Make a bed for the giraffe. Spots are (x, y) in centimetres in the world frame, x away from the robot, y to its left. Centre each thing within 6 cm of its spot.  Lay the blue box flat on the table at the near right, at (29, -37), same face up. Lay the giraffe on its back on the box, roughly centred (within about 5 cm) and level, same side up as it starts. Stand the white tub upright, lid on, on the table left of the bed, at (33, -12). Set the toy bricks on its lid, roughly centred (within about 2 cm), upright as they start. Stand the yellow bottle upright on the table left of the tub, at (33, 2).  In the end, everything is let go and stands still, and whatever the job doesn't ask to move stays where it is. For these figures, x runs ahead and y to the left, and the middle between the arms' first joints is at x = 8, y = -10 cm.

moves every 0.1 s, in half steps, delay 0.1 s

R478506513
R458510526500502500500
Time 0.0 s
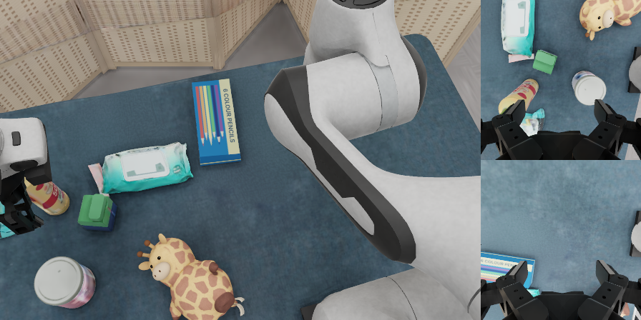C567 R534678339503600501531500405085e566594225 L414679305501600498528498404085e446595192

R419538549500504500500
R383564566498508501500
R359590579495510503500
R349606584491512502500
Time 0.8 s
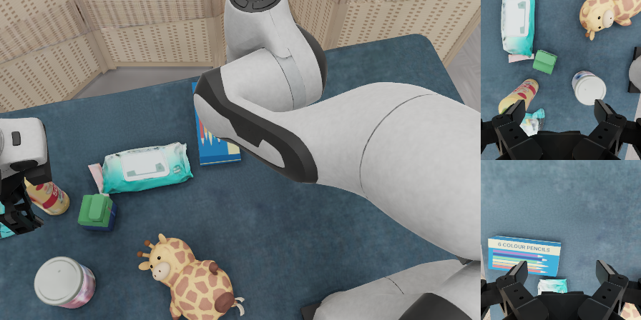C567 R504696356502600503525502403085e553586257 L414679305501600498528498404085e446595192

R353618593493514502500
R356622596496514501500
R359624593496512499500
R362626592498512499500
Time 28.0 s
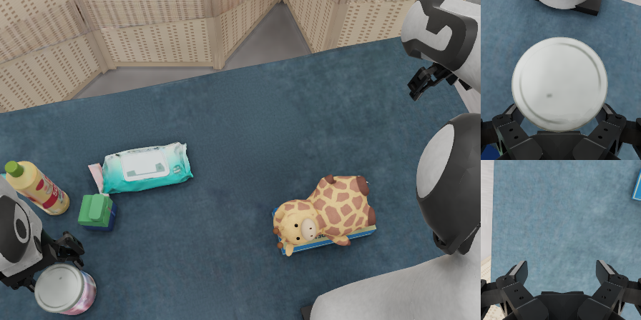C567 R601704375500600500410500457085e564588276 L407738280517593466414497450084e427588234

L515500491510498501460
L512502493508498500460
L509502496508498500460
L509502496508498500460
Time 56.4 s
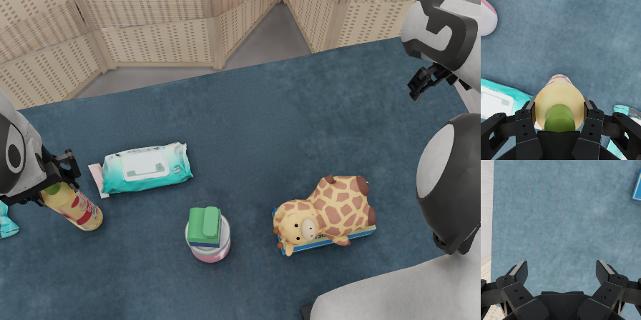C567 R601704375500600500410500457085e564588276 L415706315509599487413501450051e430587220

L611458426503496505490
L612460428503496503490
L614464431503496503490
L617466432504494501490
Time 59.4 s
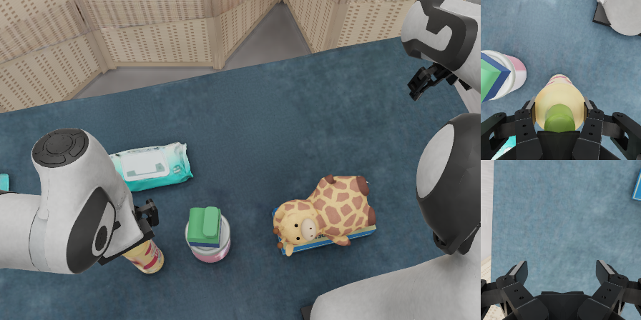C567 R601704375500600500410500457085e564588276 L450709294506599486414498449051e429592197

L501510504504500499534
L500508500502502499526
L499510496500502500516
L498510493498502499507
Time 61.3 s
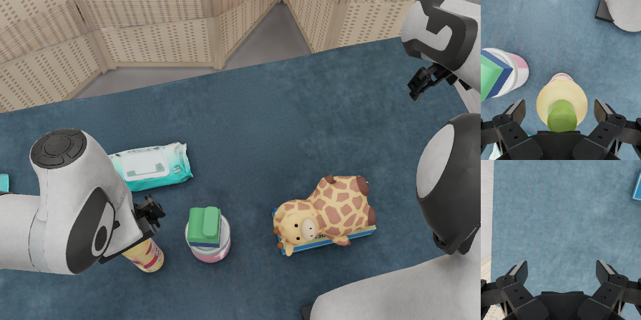C567 R601704375500600500410500457085e564588276 L450707295507599488414500449084e428593195

L475380500504498501500
L451388506505498503500
L411402516507498506500
L378412522508498510500
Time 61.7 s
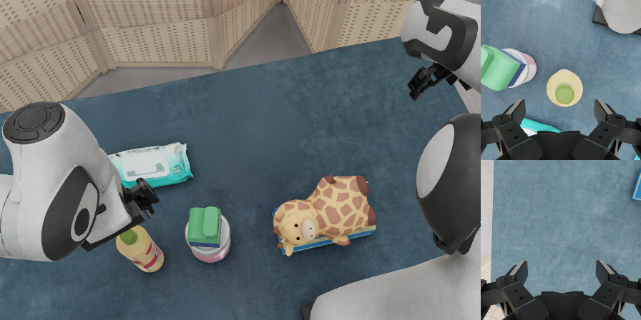C567 R601704375500600500410500457085e564588276 L447691298508599491414502450084e428596190

L379438520506498510500
L393458515504498509500
L429476502500500508500
L458486493498500508500
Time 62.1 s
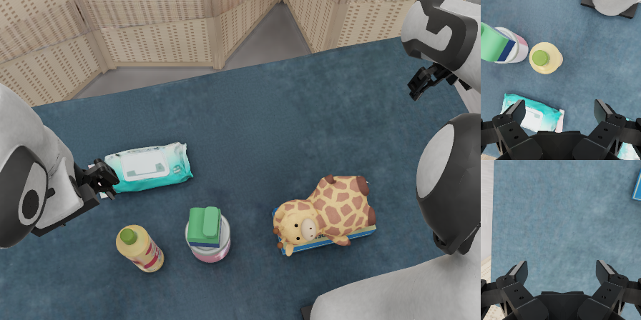C567 R601704375500600500410500457085e564588276 L434685303507600496414504449084e428597188

L476492489496500507500
L480492489496500507500
L480492489496500507500
L480492489496500507500
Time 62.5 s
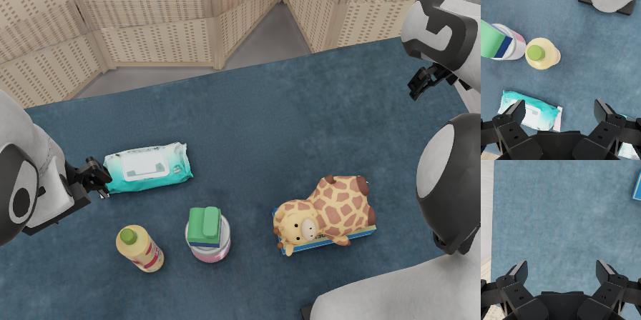C567 R601704375500600500410500457085e564588276 L432684303507600496414504449084e428597188

L484492490496500507500
L489492493
L495494497
hold
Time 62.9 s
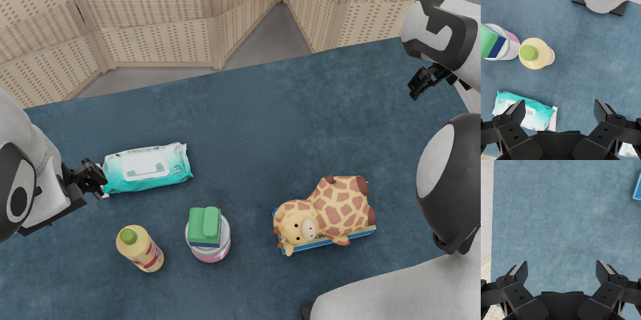C567 R601704375500600500410500457085e564588276 L430683302504600494414500449084e429597188

hold
hold
hold
hold
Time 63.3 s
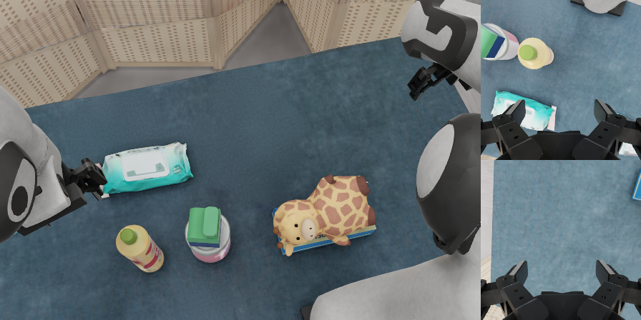C567 R601704375500600500410500457085e564588276 L429683302503600494414500449084e429597188

hold
hold
hold
hold
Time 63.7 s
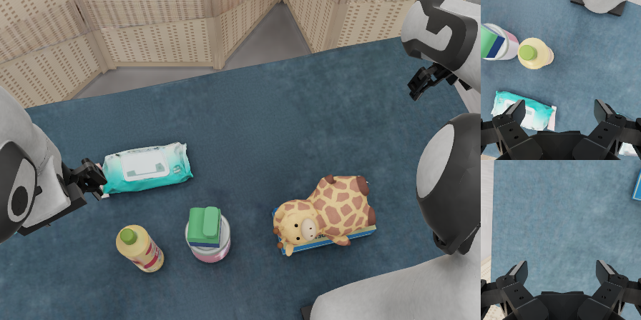C567 R601704375500600500410500457085e564588276 L429683302503600494414500449084e429597188

hold
hold
hold
hold
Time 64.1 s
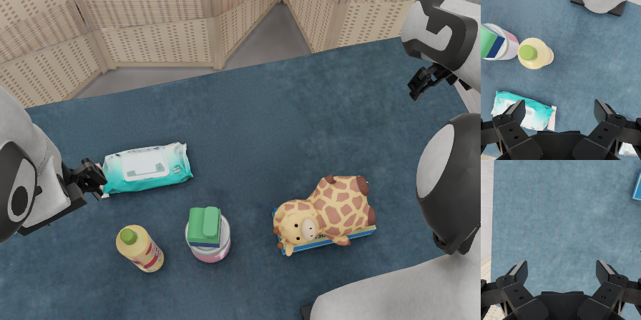C567 R601704375500600500410500457085e564588276 L429683302503600494414500449084e429597188

hold
hold
hold
hold
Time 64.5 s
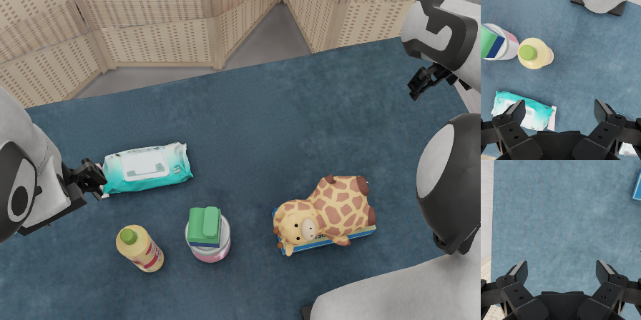C567 R601704375500600500410500457085e564588276 L429683302503600494414500449084e429597188

done
